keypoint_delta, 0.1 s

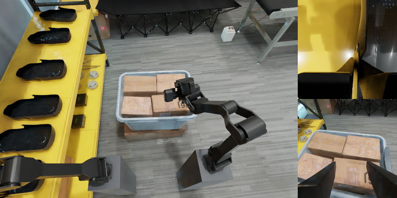R 134 768 524, -22 59 78, 97 6 23, 44. L -631 820 18, -4 100 5, -8 -6 100, 3. Camera 860, -2 86 52, 100 3 0

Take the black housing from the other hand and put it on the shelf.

R500500500504500501496500499 L500500500501500495500500504
